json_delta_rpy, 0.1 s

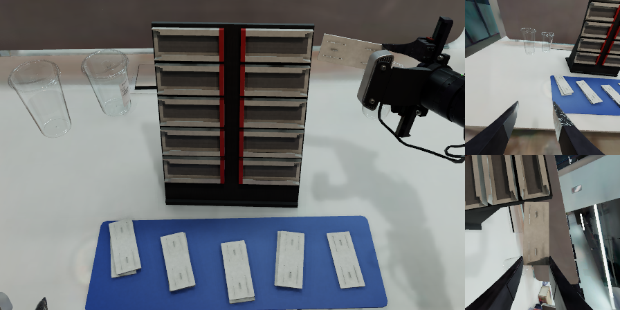R 553 -220 275, 87 44 -24, 35 -18 92, 38. L 248 295 111, 95 2 -32, 4 -100 5, 57. Camera 8 10 708, 64 0 -77, -1 -100 -1

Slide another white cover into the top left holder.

{"right": {"position": {"x": 0.1, "y": 0.9, "z": 0.4}, "rotation": {"roll": -0.3, "pitch": -0.1, "yaw": -0.2}, "grip": 0.31}, "left": {"position": {"x": 7.0, "y": -7.7, "z": -2.9}, "rotation": {"roll": -0.1, "pitch": 2.2, "yaw": 0.6}, "grip": 0.59}}
